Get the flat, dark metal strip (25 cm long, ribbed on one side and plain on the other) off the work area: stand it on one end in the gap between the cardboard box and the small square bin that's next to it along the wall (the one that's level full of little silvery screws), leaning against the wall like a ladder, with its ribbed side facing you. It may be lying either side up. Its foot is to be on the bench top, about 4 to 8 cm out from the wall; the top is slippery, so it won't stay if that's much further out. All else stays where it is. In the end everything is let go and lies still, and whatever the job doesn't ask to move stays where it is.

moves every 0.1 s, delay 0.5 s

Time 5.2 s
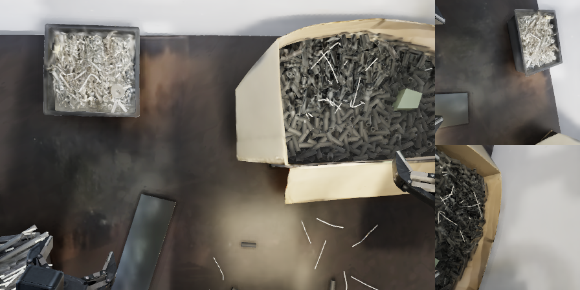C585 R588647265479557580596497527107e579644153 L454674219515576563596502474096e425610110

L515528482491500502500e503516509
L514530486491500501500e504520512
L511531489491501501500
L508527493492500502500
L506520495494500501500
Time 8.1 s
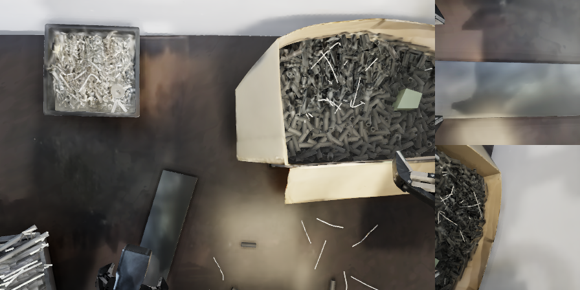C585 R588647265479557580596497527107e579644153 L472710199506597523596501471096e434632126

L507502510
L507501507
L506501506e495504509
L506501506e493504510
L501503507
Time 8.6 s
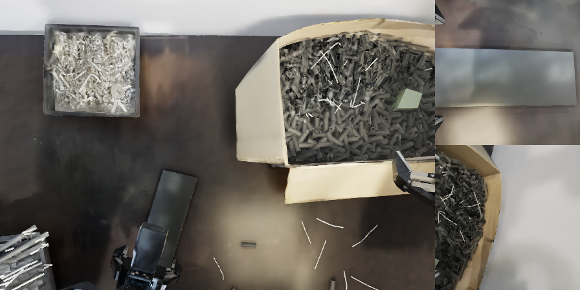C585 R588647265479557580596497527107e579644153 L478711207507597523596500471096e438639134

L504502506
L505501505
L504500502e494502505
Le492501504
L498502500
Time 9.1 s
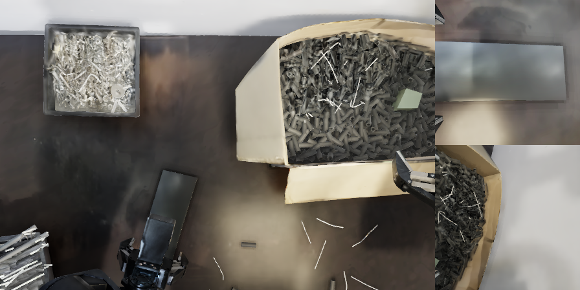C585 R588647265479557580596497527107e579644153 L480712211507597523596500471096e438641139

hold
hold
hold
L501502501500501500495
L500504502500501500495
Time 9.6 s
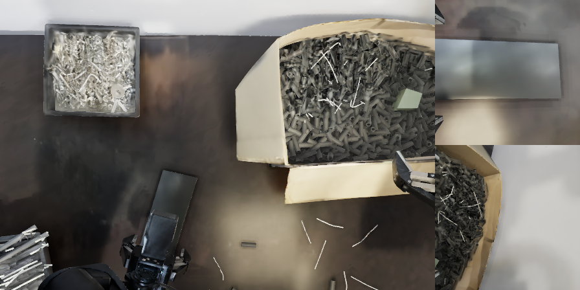C585 R588647265479557580596497527107e579644153 L482712212507597523596500471096e437642142

L500505502
L500505501e484500508
L500504501e481500509
L496506502
L500505501
L500506500
L500506499e485499507
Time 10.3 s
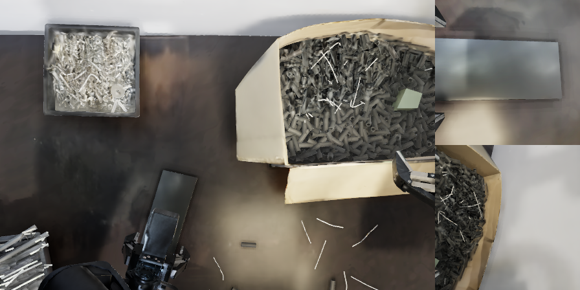C585 R588647265479557580596497527107e579644153 L482713212507597523595500470091e436643143

L500506499e483499509
L498506500
L500505500
L500504500
L500504500
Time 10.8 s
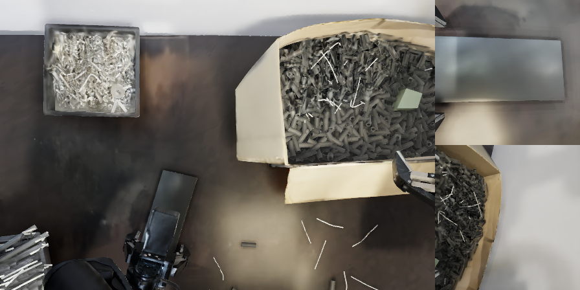C585 R588647265479557580596497527107e579644153 L482716213507597523595500470091e431643146

L500505500e492499505
L500505500e492499505
L500500500
L500500500
hold
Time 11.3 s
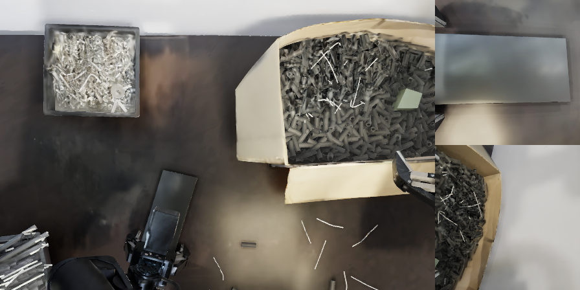C585 R588647265479557580596497527107e579644153 L482718213507597523595500470091e427643149

hold
hold
hold
L499496500500500499495
L498492501501500499495
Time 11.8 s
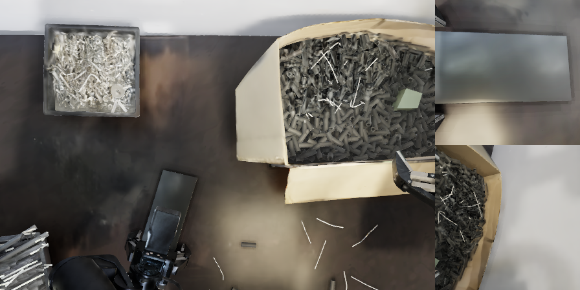C585 R588647265479557580596497527107e579644153 L482719213507597523595500470092e426642150

L498494501501500500460
L499498500500500500460
L500499499500500500460
L500500499500500500460
L501500499500500500460
L501499500500500500460
hold
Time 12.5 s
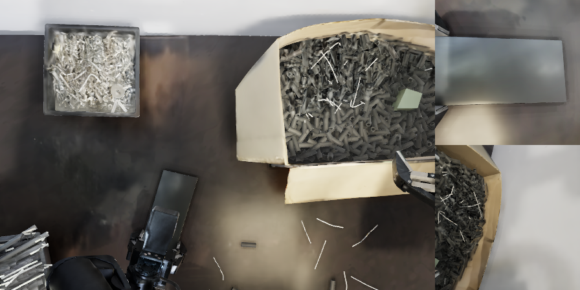C585 R588647265479557580596497527107e579644153 L482717213507597523595500470076e425642150

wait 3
R499498500499497502500 L502492500502500496490
R499495499497494505500 L503484500505501493490
R499492499496491507500 L503475500507502489490
R497490499496488509500 L505469499508503486490
R495491498495488509500 L505469500508503486490
R494492497495489509500 L507470500508504486490
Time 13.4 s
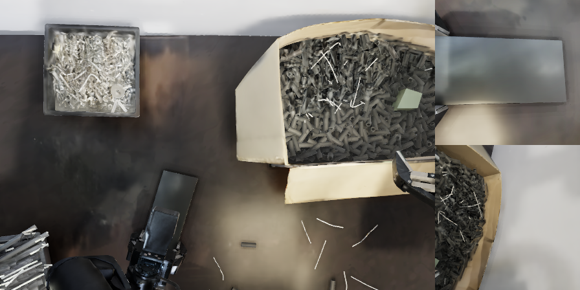C585 R588647265478557579596498528107e580644153 L482716213509597524595499470076e424641149

R490493496495488510500 L508471501507504485490
R488495495495488510500 L508473502506504485490
R484496493495488509500 L508475504505504485490
R482498492495487509500 L508476504505504484490
R477499491494487510500 L507478505505504484490e488486495
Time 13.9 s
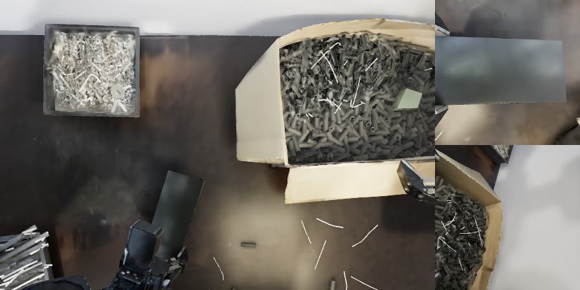C585 R584644263453557567587516546107e590642159 L486702214532588535591480465076e411633145

R475500490494487510500 L505480505504504485490e491489496
R471500488495487510500 L503481507503504485490
R470502488495487510500 L501482508503505485490
R468503487495488510500e502499503 L499484508504505486490
R467503487495488509500e502499503 L498485508504504487490
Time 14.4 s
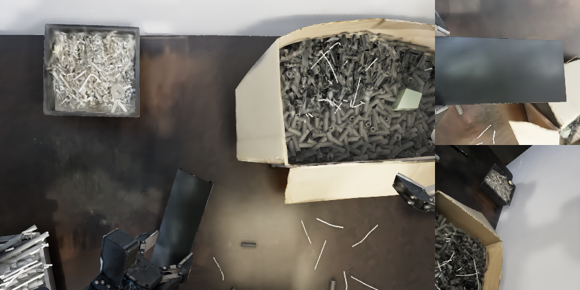C585 R574642259429551548569537563107e597640164 L492688216560570539579457455076e399624144

R478503490496492506500 L498491505502503491490
R476503491497493506500 L497492506502503492490
R469503489496491507500 L497489508503503490490
R468503488496491507500 L496490508503503491490
R469503489497492506500 L497490507503503491490
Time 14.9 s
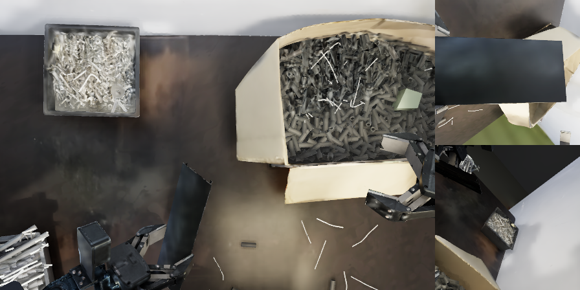C585 R558642253411539525544554572107e598640167 L495677219581546536559439446076e395620144

R466504489497492507500 L497489508503504490490
R466503489497492507500e494503504 L497490509503504490490
R466503490497493506500e494503504 L499490509504503490490
R467505490497493504500 L501489508503503489490
R466503490497493505500 L501490508503503489490
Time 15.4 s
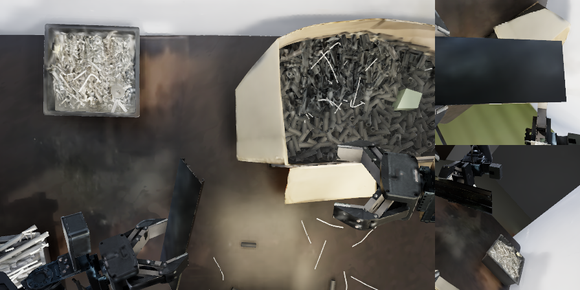C585 R544644247405530510527562573107e595641168 L495671222590529532543432441076e395620146

R465502491498495505500 L504490508503503490490
R465502492499496504500 L509490507503504490490
R468502493499496504500 L509490507503503490490
R479501496499497502500 L505494506502502494490e511511503
R483501498e498501505 L510496504502501495490
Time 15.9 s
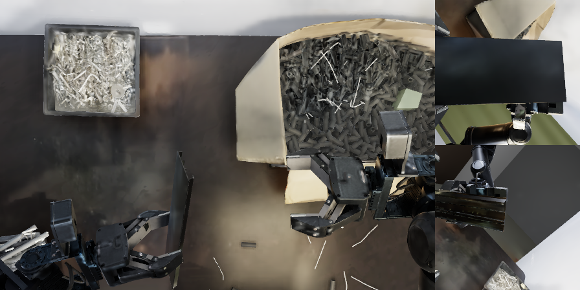C585 R527646242402520496511568572107e590643170 L495665225596509526524428435076e396623148

R483500499500499501500e499500505 L513496504502501495490
R485501498 L514496502501501495490
R487501499 L511497502501501496490
R489500499499499501500 L509498501501501497490
R491500499 L507499502501501498490
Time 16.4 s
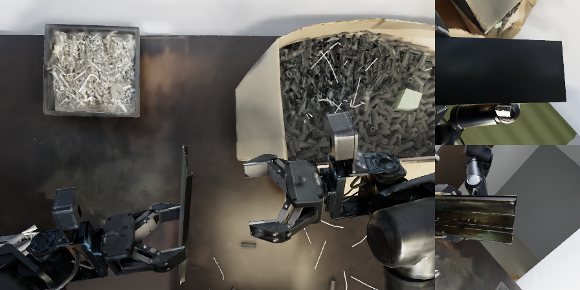C585 R512647240402514489502570571107e584646172 L498661227598493521510428431076e402629151

R493500500e504499504 L506498501501501498490
R494500500e507498504 L505498501
R496501500 L505499501501500498490
R495500499 L504499501
R495500500 L504499501501500498490
